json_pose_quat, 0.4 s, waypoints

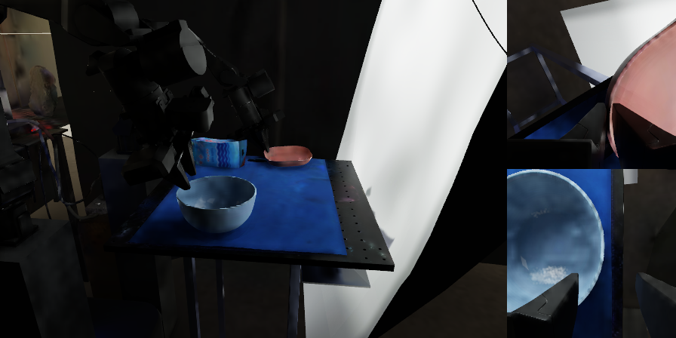R 348 -262 142, 33 22 -92, 1 -97 -23, 33. L 431 237 25, 46 -16 -87, 81 -31 49, 3. Camera 511 -755 354, -11 92 -37, 99 11 0
{"right": {"position": [0.348, -0.262, 0.142], "rotation": [0.116, -0.979, 0.016, -0.166], "gripper": 0.033}, "left": {"position": [0.431, 0.237, 0.025], "rotation": [0.205, 0.795, 0.550, 0.150], "gripper": 0.003}}

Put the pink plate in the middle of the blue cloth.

{"right": {"rotation": [0.116, -0.979, 0.015, -0.166], "gripper": 0.034}, "left": {"position": [0.431, 0.237, 0.058], "rotation": [0.204, 0.795, 0.550, 0.152], "gripper": 0.000}}
